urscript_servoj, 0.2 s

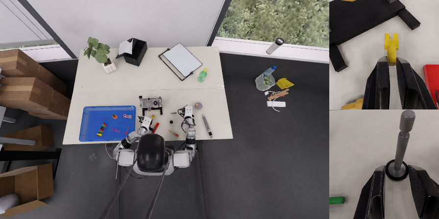R joints -16 -19 -10 -21 23 60 1, 351 -203 37, 84 5 -54, 5 -100 -1, 25. L joints -13 30 -28 -40 -52 57 38, 258 48 37, 72 -32 -62, -42 -91 -2, 9. Camera 19 -43 1053, 30 0 -95, 3 -100 1
servoj([-0.2707, -0.3400, -0.1674, -0.3579, 0.3974, 1.0406, 0.0146]) # right
rq_move(178) # right
servoj([-0.2325, 0.5207, -0.4857, -0.7040, -0.9007, 1.0005, 0.6556]) # left
rq_move(227) # left

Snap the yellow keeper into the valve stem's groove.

rq_move(217) # right
servoj([-0.2333, 0.5200, -0.4700, -0.7118, -0.9244, 1.0097, 0.6538]) # left
rq_move(255) # left
